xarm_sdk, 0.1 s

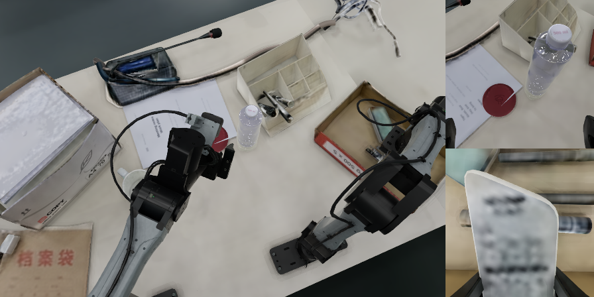R 133 -524 94, -1 -4 -100, -87 -50 3, 47. L 290 -69 270, 53 -55 -64, -69 -72 5, 94. Camera 8 9 1082, 30 -11 -95, -36 -93 0
right.set_servo_cartesian([132.6, -524.0, 94.4, 178.1, -1.7, -60.1])
right.set_gripper_position(410)
left.set_servo_cartesian([289.7, -69.3, 270.4, 175.7, -49.8, -40.7])
left.set_gripper_position(813)

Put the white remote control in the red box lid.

right.set_servo_cartesian([126.7, -554.7, 85.8, 179.0, -5.4, -64.0])
right.set_gripper_position(356)
left.set_servo_cartesian([291.8, -100.4, 249.2, 178.4, -50.1, -46.2])
left.set_gripper_position(809)
